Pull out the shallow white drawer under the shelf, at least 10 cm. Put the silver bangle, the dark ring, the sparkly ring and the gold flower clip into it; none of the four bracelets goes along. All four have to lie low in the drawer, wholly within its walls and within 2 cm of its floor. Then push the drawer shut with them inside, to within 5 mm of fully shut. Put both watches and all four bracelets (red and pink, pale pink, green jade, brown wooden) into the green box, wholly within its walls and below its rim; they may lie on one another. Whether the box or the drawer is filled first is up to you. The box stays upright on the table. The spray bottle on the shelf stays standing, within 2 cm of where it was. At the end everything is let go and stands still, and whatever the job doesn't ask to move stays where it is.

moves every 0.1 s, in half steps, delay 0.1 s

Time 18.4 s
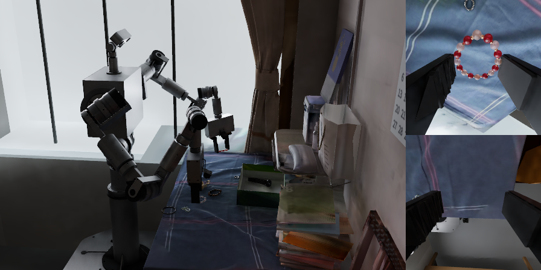C520 R493683585503600503491504401072e455665564 L526704742514599496412511454051e500656809

L588488403467484480490
L587496401467484478490
L586508406467484480490
L586516404465484480490
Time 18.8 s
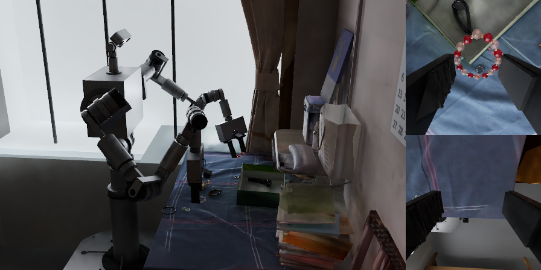C520 R493683585503600503491504401072e455665564 L545702720531591474420510440051e500657802

L584528406467484480490
L578540408469484479490
L575554413470486481490
L571566417472488483490
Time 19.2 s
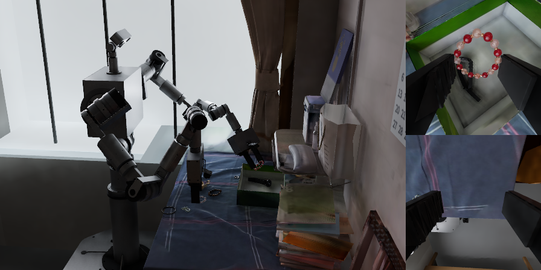C520 R493683585503600503491504401072e455665564 L563706701548577458429506430051e496662796

L555568437481490488490
L543566455487492489490
L525550475493494495490
L511534491
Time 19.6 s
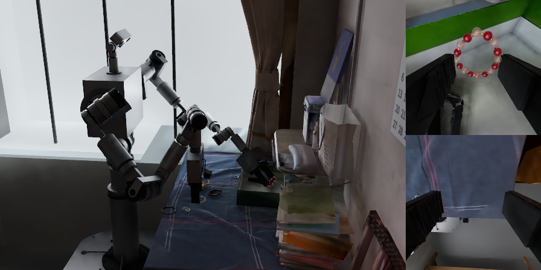C520 R493683585503600503491504401072e455665564 L576722686559564450436500423051e489665782

L503516494
hold
hold
hold
